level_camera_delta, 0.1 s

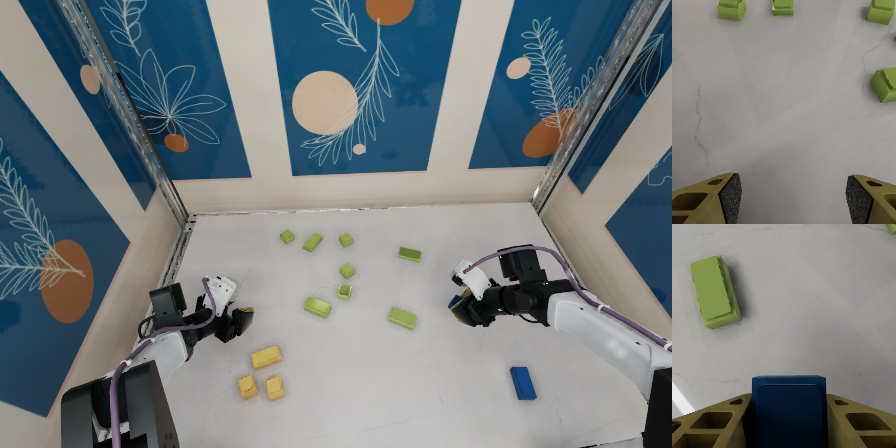R 266 721 403, -45 81 39, 67 1 74, 31. L -247 733 414, 46 56 69, 84 -2 -55, 54. Camera 814, -2 74 68, 100 3 0

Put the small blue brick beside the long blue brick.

R539511483500521498469 L500500500500500500501
